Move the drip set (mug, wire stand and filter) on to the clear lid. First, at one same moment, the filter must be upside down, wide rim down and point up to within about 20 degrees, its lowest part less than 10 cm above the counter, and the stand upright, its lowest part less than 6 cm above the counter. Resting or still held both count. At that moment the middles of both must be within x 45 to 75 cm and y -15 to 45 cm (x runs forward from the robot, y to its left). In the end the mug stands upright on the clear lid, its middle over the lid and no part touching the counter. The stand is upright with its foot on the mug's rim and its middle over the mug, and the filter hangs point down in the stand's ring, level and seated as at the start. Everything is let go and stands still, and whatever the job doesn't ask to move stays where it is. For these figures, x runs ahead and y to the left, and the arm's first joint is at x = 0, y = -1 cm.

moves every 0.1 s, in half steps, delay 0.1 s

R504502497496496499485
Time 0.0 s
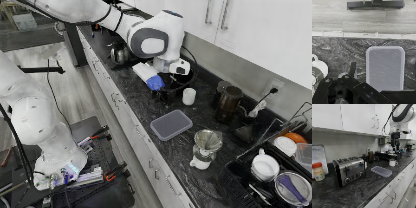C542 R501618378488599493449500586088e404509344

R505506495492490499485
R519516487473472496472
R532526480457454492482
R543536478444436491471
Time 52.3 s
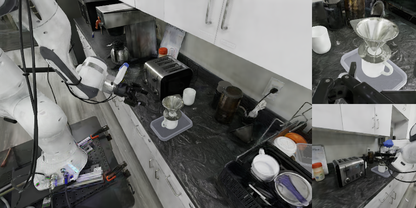C542 R490634408590542492492500400088e401509351

hold
hold
hold
hold
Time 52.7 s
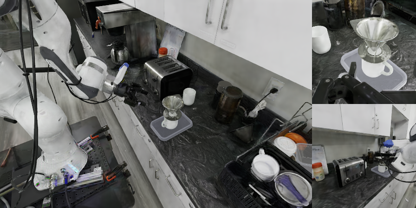C542 R490634408590542492492500400088e401509351

done
